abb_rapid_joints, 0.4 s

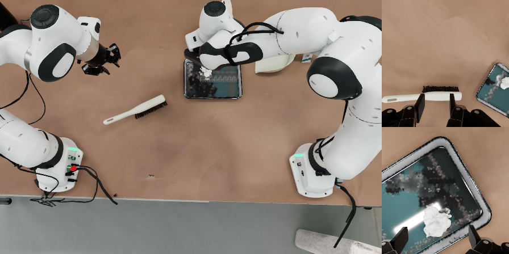R joints 45 26 3 -115 1 141 -105, 404 -74 82, -2 3 -100, 47 88 2, 88. L joints -33 -41 -12 -161 -15 131 -66, 272 269 280, 13 -19 -97, 54 -81 23, 40. Camera -190 -8 1175, 27 -1 -96, 2 -100 1
T_ROB_R: MoveAbsJ [44.7,25.9,2.7,-115.4,0.8,141.4,-104.7], vmax, fine, tool0;
T_ROB_R: g_MoveTo 88.3;
T_ROB_L: MoveAbsJ [-33.0,-41.2,-12.3,-161.0,-15.1,131.5,-66.4], vmax, fine, tool0;
T_ROB_L: g_MoveTo 40.3;

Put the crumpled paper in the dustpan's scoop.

T_ROB_R: MoveAbsJ [46.0,26.6,1.4,-114.5,-1.6,140.2,-102.7], vmax, fine, tool0;
T_ROB_R: g_MoveTo 88.2;
T_ROB_L: g_MoveTo 40.2;
